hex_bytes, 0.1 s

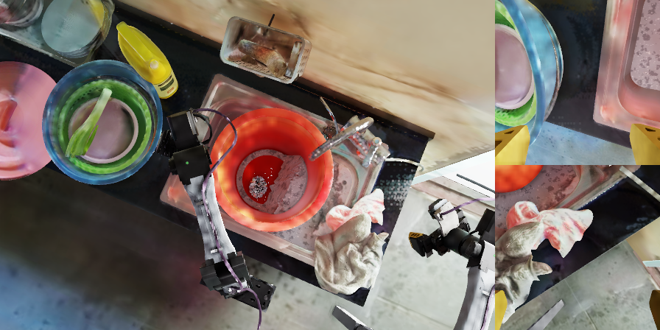R 474 1316 29, -41 82 40, 82 14 55, 93. L -170 1259 224, -28 92 27, 89 36 -29, 66. Camera 1675, 0 99 14, 100 0 0

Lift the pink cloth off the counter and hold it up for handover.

81881685A85480879300080374D84A84A7EF82546B
